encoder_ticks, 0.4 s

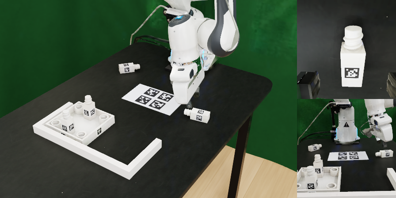R joints 43 11 -5 -159 71 168 -87, 297 176 75, -3 22 -98, -99 -15 0, 59. Camera 1278 619 770, -71 -45 -55, -54 84 0
2535,2168,1987,240,2860,3956,1053,59

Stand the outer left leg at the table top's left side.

2529,2237,2005,288,2970,3961,954,60
